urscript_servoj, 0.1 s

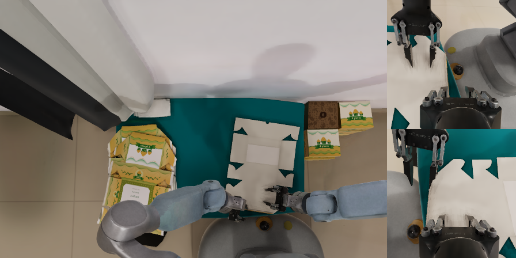R joints 24 60 -108 115 74 -20 19, 260 5 13, 7 42 -90, 99 -16 0, 43. L joints -23 -37 104 -111 -37 10 29, 192 91 33, -29 -50 -82, -95 26 17, 41. Camera 339 294 1400, 14 0 -99, 0 -100 0
servoj([0.4189, 1.0486, -1.8929, 2.0098, 1.2909, -0.3529, 0.3253]) # right
rq_move(148) # right
servoj([-0.3986, -0.6506, 1.8097, -1.9426, -0.6514, 0.1766, 0.5055]) # left
rq_move(155) # left

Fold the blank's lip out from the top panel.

servoj([0.4196, 1.0493, -1.8940, 2.0097, 1.2912, -0.3520, 0.3253]) # right
rq_move(145) # right
servoj([-0.3995, -0.6456, 1.7906, -1.9414, -0.6551, 0.1815, 0.5201]) # left
rq_move(156) # left
